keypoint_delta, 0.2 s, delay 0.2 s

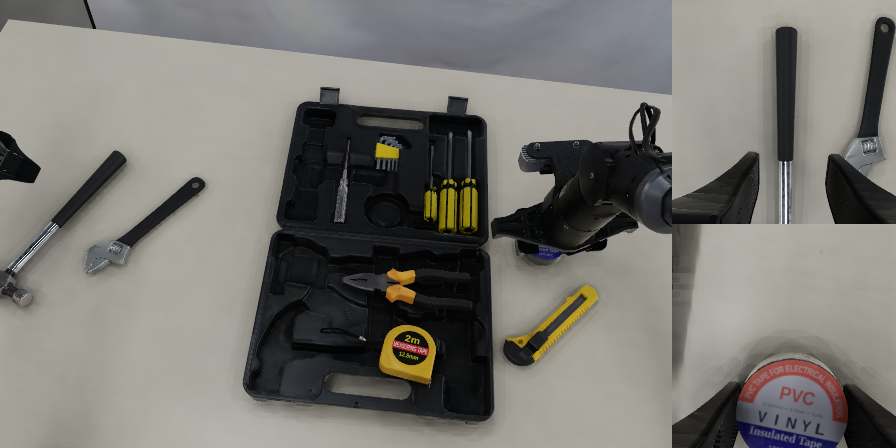R 261 695 406, -1 98 22, 100 0 5, 52. L -374 595 456, 34 91 23, 84 -18 -51, 37. Camera 715, 0 85 53, 100 0 0

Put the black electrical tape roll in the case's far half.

R501459500540495521458494517 L500500500504499498496501503
